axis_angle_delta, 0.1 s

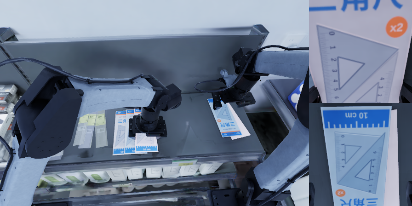R 329 -351 55, 12 -1 -99, 4 -100 2, 98. L 232 -23 20, -1 10 -99, -1 -99 -10, 81. Camera -58 -19 588, 62 -6 -79, -7 -100 2

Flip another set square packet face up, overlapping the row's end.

right position: 0.0 0.0 0.0; gripper: 9.8
left position: 0.0 0.0 0.0; rotation: 0.36 0.33 -0.87 0.1; gripper: 7.8
